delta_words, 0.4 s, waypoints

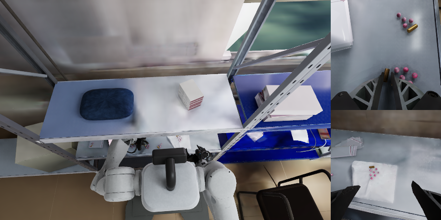R 187 1195 341, -21 58 79, 97 1 25, 82. L -140 1319 414, 49 87 8, 16 0 -99, 15. Camera 1329, 0 88 47, 100 0 0

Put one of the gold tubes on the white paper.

L tipaway 0 close 15
